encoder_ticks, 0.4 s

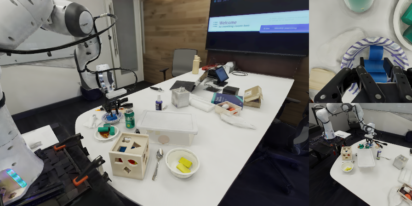R joints 21 58 13 -95 -33 143 -34, 529 321 58, 1 -17 -99, -100 0 -1, 43. Camera 81 -513 586, 64 63 -44, 69 -72 -2
2284,2711,2193,964,1669,3680,1660,43

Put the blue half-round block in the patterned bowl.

2255,2579,2238,888,1707,3615,1636,42
